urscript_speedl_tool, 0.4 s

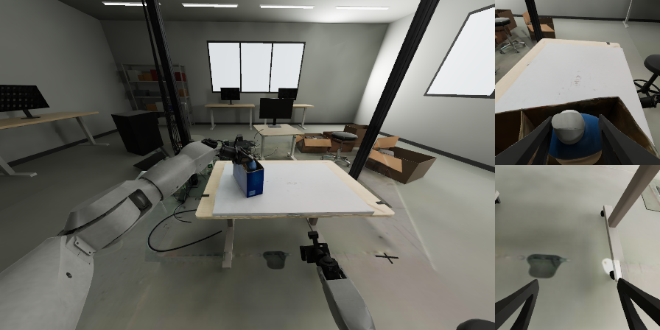R 341 743 443, 8 60 80, 99 -15 2, 89. L 13 322 663, 92 36 16, 17 0 -99, 51. Base. Camera 517, 0 48 88, 100 0 0

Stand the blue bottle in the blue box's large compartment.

speedl(in_tool([0.000, 0.000, 0.000, 0.00, 0.00, 0.00]), a=5) # right
rq_move(3) # right
speedl(in_tool([0.040, 0.007, -0.084, -0.04, -0.01, -0.01]), a=5) # left
rq_move(0) # left
set_base([0.000, 0.000, 0.000])
